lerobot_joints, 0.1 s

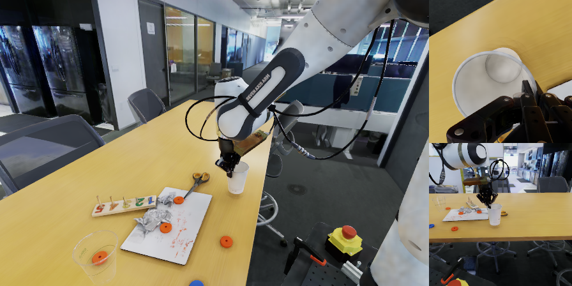R joints -8 5 1 -136 -12 141 4, 500 -85 116, -1 -12 -99, 3 99 -12, 5. Camera 115 451 547, 59 -68 -42, -74 -67 3
{"j1.pos": -8.5, "j2.pos": 4.7, "j3.pos": 1.1, "j4.pos": -136.1, "j5.pos": -12.0, "j6.pos": 141.5, "j7.pos": 3.6, "grip.pos": 6}

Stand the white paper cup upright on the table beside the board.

{"j1.pos": -9.2, "j2.pos": 5.6, "j3.pos": 0.7, "j4.pos": -136.9, "j5.pos": -11.1, "j6.pos": 143.7, "j7.pos": 1.1, "grip.pos": 0}
